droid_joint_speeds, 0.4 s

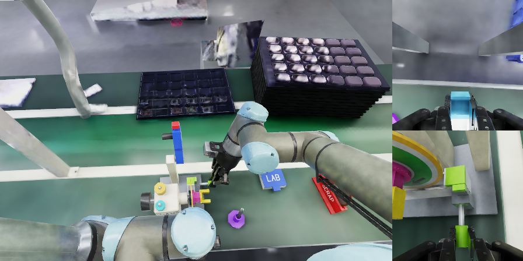R joints 89 -85 128 -115 -71 88, 340 -46 62, -28 33 -90, 96 3 -28, 18. L joints 1 -118 149 -123 -90 -90, 141 26 80, 0 0 -100, -4 100 0, 26. Camera 86 26 770, 56 -3 -83, -5 -100 0

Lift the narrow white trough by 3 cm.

[0.08, 0.03, -0.02, -0.03, 0.02, 0.08, 1.00, 0.00, 0.00, 0.00, 0.00, 0.00, 0.00, 1.00]
